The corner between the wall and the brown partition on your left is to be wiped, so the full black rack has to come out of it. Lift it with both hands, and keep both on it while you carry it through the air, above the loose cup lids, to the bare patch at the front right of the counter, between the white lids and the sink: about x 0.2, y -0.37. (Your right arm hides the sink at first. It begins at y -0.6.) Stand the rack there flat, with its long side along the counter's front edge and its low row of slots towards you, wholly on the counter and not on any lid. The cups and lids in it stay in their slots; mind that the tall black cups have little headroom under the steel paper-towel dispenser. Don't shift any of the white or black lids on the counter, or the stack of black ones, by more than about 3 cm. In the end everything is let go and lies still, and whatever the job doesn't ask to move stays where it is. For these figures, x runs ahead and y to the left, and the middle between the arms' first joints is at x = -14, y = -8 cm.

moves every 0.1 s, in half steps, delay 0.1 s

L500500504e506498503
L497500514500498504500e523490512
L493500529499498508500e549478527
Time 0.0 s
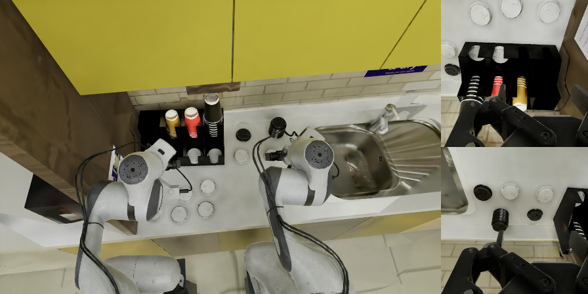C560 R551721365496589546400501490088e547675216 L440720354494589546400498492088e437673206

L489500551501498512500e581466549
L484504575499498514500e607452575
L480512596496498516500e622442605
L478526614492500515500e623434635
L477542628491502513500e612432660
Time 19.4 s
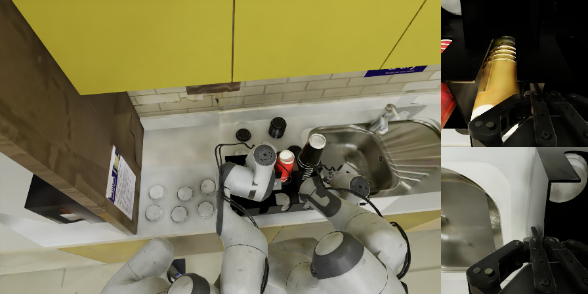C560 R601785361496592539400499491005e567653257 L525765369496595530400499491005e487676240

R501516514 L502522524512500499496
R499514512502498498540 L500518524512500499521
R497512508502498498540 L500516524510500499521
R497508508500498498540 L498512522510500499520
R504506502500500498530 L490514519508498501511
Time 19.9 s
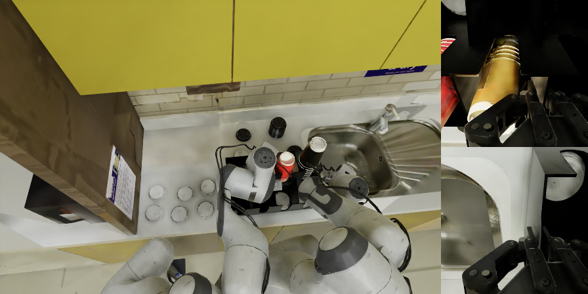C560 R600787363495591541401499490024e569654259 L527765370498595532400501491024e487677241

R508496497500500498531 L486508517508498503500
R511484493500500498522 L484500514508498503500
R511458487500502498528 L485480511508498503500
R510434481500500498518 L483460506506498503500
R508408477500502500532 L482440498506498505500
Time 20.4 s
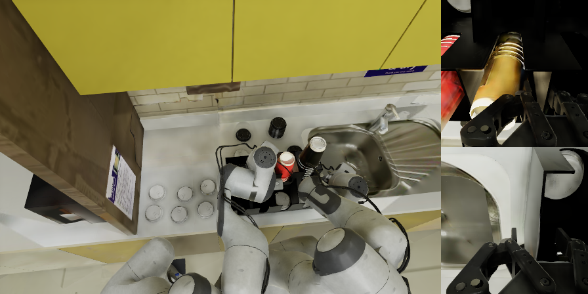C560 R600784362496592540401500489061e566654255 L527762371499594534400503491026e486676240

R509390475502502500527 L481428492503498506500
R506388477504502500517e448546362 L481430490503498508520
R504392476504502500508e455552373 L481438490503496508520
R500414480 L481458492503496506540
R498436482 L481474494503494506540
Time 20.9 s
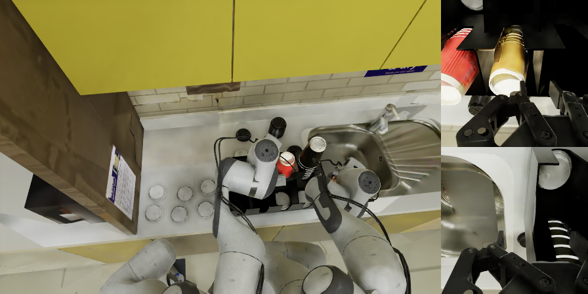C560 R602766359496591540401500489088e558658239 L528748368500594534400503493046e483674237

R497462486 L478492498503494508540
R499482490 L478502500503494508533
R501492492 L478508502505494509525
R503498492 L478510504505494509516
R503500492 L478510504505496509507
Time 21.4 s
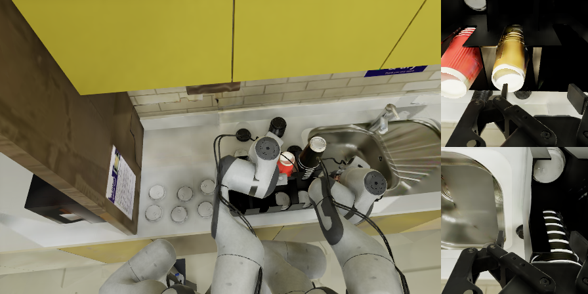C560 R601762358495591542401500489088e556662232 L528745368500594534400503493088e482674236

R505500492 L478510504505496507500
R505500492 L478512504503496506500
R505500492 L478512504503496506500
R505500492 L478512504503496506500
R505500492 L478512504503496506500
R505498494 L478512504503496506500
R502498496 L478512504503496506500
L479510504503496506500
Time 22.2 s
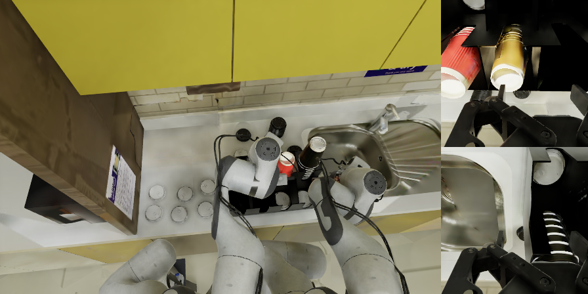C560 R601762357496591541400500490088e556662232 L527746368499594534400502492088e483675235

L486508503504496504500
L494504501
hold
hold
hold
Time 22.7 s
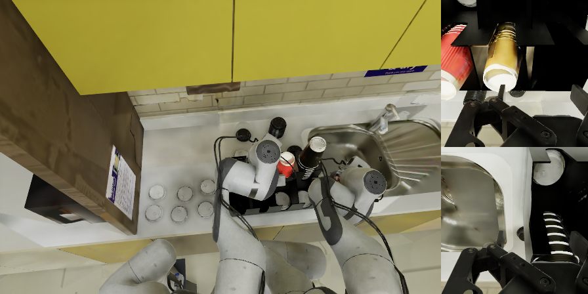C560 R601762357496591540400500490088e556662232 L525746368496593536400500491088e484676234

hold
hold
hold
hold
hold
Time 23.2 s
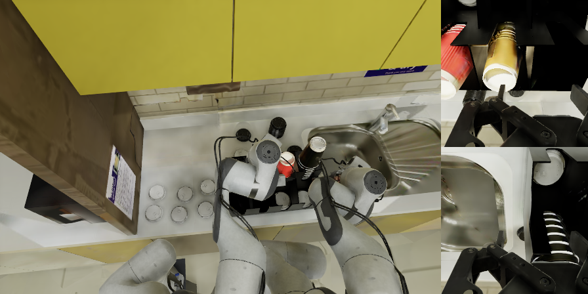C560 R601762357496591540400500490088e556662232 L525746368496593536400500490088e484676234

hold
hold
hold
hold
hold
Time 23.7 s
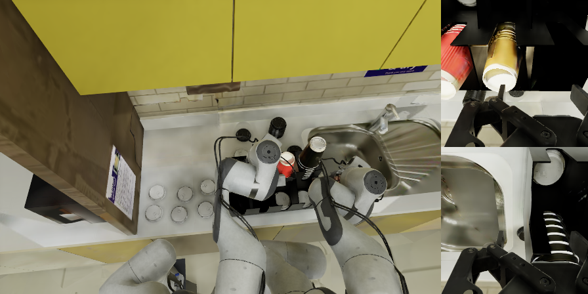C560 R601762357496591540400500490088e556662232 L525746368496593536400500490088e484676234

hold
hold
hold
hold
hold
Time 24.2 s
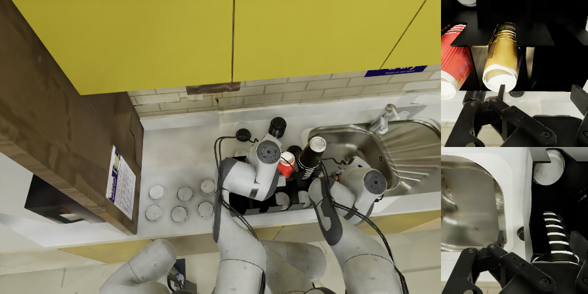C560 R601762357496591540400500490088e556662232 L525747368496593536400500490088e484676234

done
